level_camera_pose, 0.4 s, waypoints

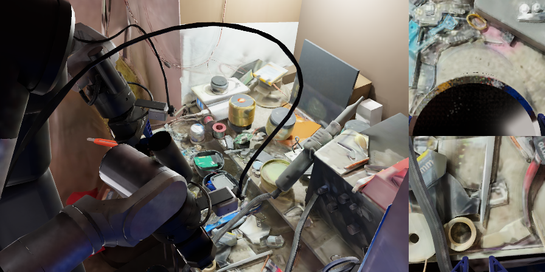R 3 706 443, 35 91 21, 49 0 -87, 17. L -139 734 747, 40 91 -6, -15 1 -99, 92. Camera 779, 0 67 74, 100 0 0
R501676361535591521549500413017 L465683437540591494485501401092

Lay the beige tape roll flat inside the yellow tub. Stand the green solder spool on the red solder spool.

R501676361535591521549501413016 L460672440541591492482499402092
